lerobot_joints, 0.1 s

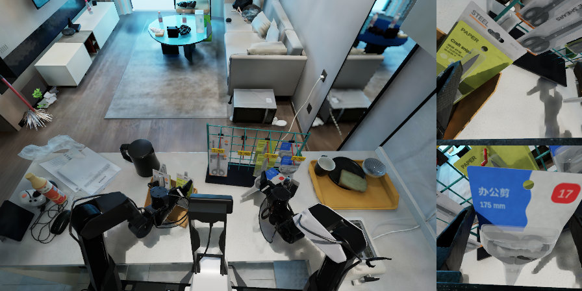R joints 30 94 -24 -69 -33 36, 400 -221 279, 95 -5 -31, -22 -81 -55, 84. L joints -36 98 -22 -68 20 -40, 373 147 236, 87 -28 -41, 5 -77 64, 100. Camera -43 -19 1051, 62 2 -79, 6 -100 1
{"right_j1.pos": 30.2, "right_j2.pos": 93.8, "right_j3.pos": -24.3, "right_j4.pos": -69.5, "right_j5.pos": -33.4, "right_j6.pos": 36.4, "right_grip.pos": 83, "left_j1.pos": -36.2, "left_j2.pos": 97.8, "left_j3.pos": -21.8, "left_j4.pos": -68.3, "left_j5.pos": 19.6, "left_j6.pos": -40.5, "left_grip.pos": 99}

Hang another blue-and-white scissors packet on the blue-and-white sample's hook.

{"right_j1.pos": 26.6, "right_j2.pos": 93.5, "right_j3.pos": -22.1, "right_j4.pos": -73.6, "right_j5.pos": -30.5, "right_j6.pos": 27.7, "right_grip.pos": 42, "left_j1.pos": -30.6, "left_j2.pos": 97.6, "left_j3.pos": -18.5, "left_j4.pos": -70.7, "left_j5.pos": 14.8, "left_j6.pos": -31.4, "left_grip.pos": 100}
